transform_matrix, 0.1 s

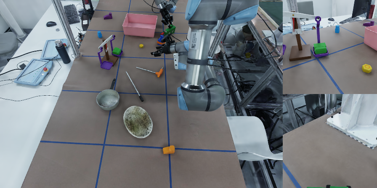R 142 -359 99, -49 53 -69, 74 67 -2, 29. L 308 74 148, 73 -44 -52, -51 -86 0, 77. Camera 366 1136 1015, 2 -59 -81, -100 -4 0
right matrix: -0.457 0.740 -0.494 0.142 0.519 0.672 0.528 -0.359 0.723 -0.015 -0.691 0.099; gripper: 0.029
left matrix: 0.446 -0.512 0.734 0.308 -0.263 -0.859 -0.440 0.074 0.856 0.003 -0.518 0.148; gripper: 0.077

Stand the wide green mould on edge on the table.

right matrix: -0.449 0.720 -0.529 0.143 0.459 0.694 0.555 -0.361 0.766 0.006 -0.642 0.089; gripper: 0.005
left matrix: 0.445 -0.513 0.734 0.308 -0.263 -0.859 -0.440 0.074 0.856 0.003 -0.517 0.148; gripper: 0.076
